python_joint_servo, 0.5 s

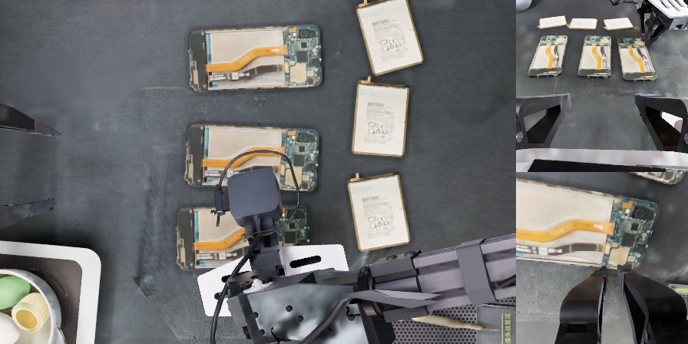R joints 16 32 -3 -4 66 97, -117 -28 19, 9 -6 -99, 22 -97 8, 9. L joints -2 -42 83 -8 -12 10, -5 212 110, 0 -87 -50, -100 0 -1, 63. Camera -26 -17 865, 2 2 -100, 0 -100 -2
right.servo_j([0.286, 0.565, -0.058, -0.067, 1.151, 1.685])
right.gripper.move(0.009)
left.servo_j([-0.033, -0.731, 1.456, -0.144, -0.206, 0.166])
left.gripper.move(0.063)

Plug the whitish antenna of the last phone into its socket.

right.servo_j([0.284, 0.531, 0.001, -0.075, 1.074, 1.691])
right.gripper.move(0.008)
